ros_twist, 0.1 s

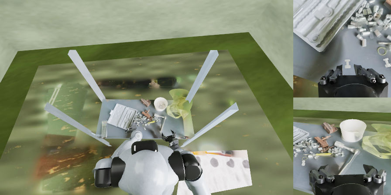R 299 -204 149, 80 13 -59, 16 -99 -1, 90. L 352 99 20, 35 8 -93, 22 -98 0, 30. Camera -5 -11 1400, 49 -3 -87, -9 -100 -2

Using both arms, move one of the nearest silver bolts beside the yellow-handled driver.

right_twist: {linear: {x: 0.000, y: 0.000, z: 0.000}, angular: {x: 0.00, y: 0.00, z: 0.00}}
right_gripper: {position: 0.090}
left_twist: {linear: {x: 0.002, y: 0.010, z: 0.000}, angular: {x: 0.03, y: 0.01, z: 0.00}}
left_gripper: {position: 0.026}
